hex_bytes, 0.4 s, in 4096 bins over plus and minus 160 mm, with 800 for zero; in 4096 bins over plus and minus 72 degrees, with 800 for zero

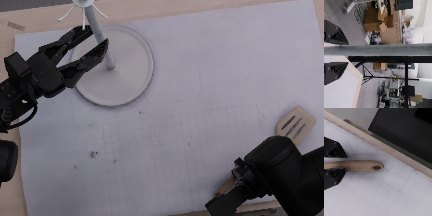R 190 1075 46, 0 100 0, -61 0 79, 20. L -130 852 317, 73 18 66, 66 3 -75, 35. Camera 1092, 0 98 20, 100 0 0

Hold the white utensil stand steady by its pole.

7CD8B94707EF86084CFFF8147A688C800800800B69
